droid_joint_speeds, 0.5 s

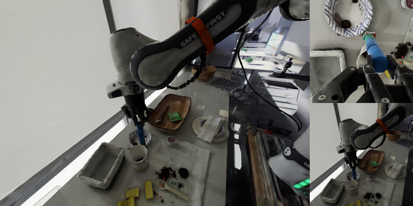R joints 0 22 21 -101 -10 122 -76, 614 213 241, 1 0 -100, -98 -19 -1, 29. Camera 362 467 579, 45 -70 -56, -86 -51 -6

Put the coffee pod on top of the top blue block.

[0.00, 0.01, 0.00, 0.01, 0.00, -0.02, 0.00, 0.49]
